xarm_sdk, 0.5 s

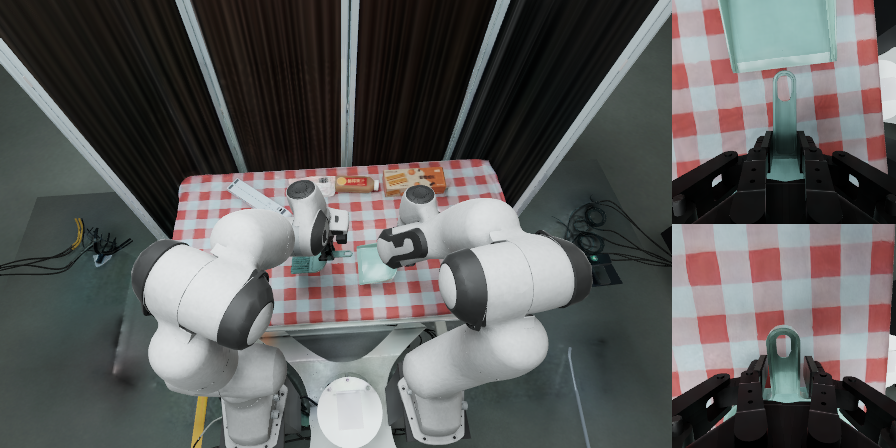R 361 -217 102, -3 -4 -100, -100 6 3, 33. L 370 20 138, -3 -19 -98, -99 11 1, 21. Camera -177 15 1236, 51 -1 -86, -4 -100 -1
right.set_servo_cartesian([361.0, -217.5, 101.7, 178.1, -2.3, -93.5])
right.set_gripper_position(331)
left.set_servo_cartesian([369.6, 20.0, 138.2, 179.4, -11.1, -96.1])
left.set_gripper_position(210)

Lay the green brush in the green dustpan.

right.set_servo_cartesian([335.1, -130.4, 58.7, 180.0, 6.2, -86.4])
right.set_gripper_position(0)
left.set_servo_cartesian([321.8, 58.6, 188.7, 179.7, -14.9, -85.9])
left.set_gripper_position(3)
